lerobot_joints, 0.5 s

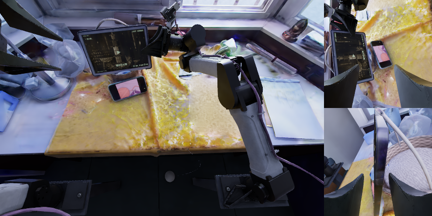R joints 21 156 118 70 -70 58, 494 37 178, -5 98 19, 88 13 -45, 42. L joints -4 83 103 -84 56 91, 276 191 353, 19 -84 -51, -90 7 -44, 59. Camera 49 -12 549, 45 -3 -89, -3 -100 2
{"right_j1.pos": 20.7, "right_j2.pos": 156.1, "right_j3.pos": 118.4, "right_j4.pos": 70.1, "right_j5.pos": -69.7, "right_j6.pos": 57.7, "right_grip.pos": 48, "left_j1.pos": -3.8, "left_j2.pos": 82.9, "left_j3.pos": 102.6, "left_j4.pos": -84.2, "left_j5.pos": 55.5, "left_j6.pos": 90.7, "left_grip.pos": 68}

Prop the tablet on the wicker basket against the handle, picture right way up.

{"right_j1.pos": 14.6, "right_j2.pos": 156.0, "right_j3.pos": 121.8, "right_j4.pos": 72.3, "right_j5.pos": -77.6, "right_j6.pos": 66.6, "right_grip.pos": 49, "left_j1.pos": -3.8, "left_j2.pos": 82.9, "left_j3.pos": 102.6, "left_j4.pos": -84.2, "left_j5.pos": 55.5, "left_j6.pos": 90.7, "left_grip.pos": 69}
